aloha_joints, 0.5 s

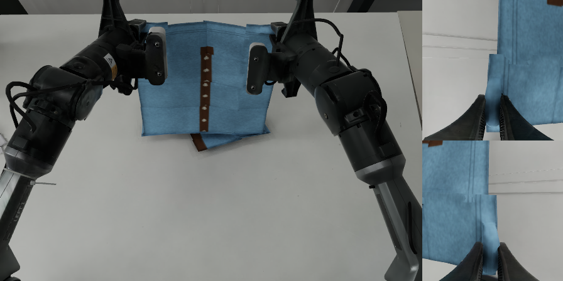R joints 21 94 -93 -3 36 -75, 466 -130 365, 82 25 -52, 54 -1 84, 12. L joints -22 96 -96 3 36 73, 473 106 361, 82 -27 -51, -53 2 -85, 12. Camera 86 -18 891, 33 0 -94, 0 -100 0
[-0.392, 1.669, -1.676, 0.052, 0.622, 1.269, 0.12, 0.369, 1.643, -1.628, -0.059, 0.624, -1.309, 0.12]

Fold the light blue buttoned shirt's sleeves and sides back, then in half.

[-0.371, 1.729, -1.850, 0.053, 0.617, 1.322, 0.00, 0.354, 1.700, -1.796, -0.073, 0.622, -1.349, 0.00]
